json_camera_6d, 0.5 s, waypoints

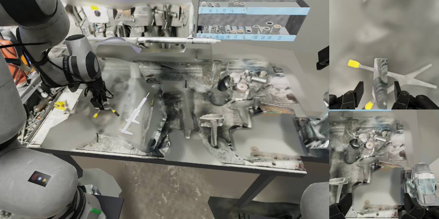R 448 -109 487, 9 22 97, 99 7 -11, 89. L -306 -27 932, 4 67 74, 5 -75 66, 56. Camera 704, -4 -66 -75
{"right": {"position": [0.448, -0.109, 0.487], "rotation": [0.097, -0.973, 0.209, 0.991, 0.074, -0.113], "gripper": 0.089}, "left": {"position": [-0.306, -0.027, 0.932], "rotation": [-0.998, -0.013, 0.066, 0.054, -0.745, 0.664], "gripper": 0.056}}

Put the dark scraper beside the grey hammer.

{"right": {"position": [0.448, -0.109, 0.487], "rotation": [0.097, -0.973, 0.209, 0.991, 0.074, -0.113], "gripper": 0.089}, "left": {"position": [-0.305, -0.021, 0.943], "rotation": [-0.997, -0.020, 0.068, 0.060, -0.746, 0.663], "gripper": 0.015}}
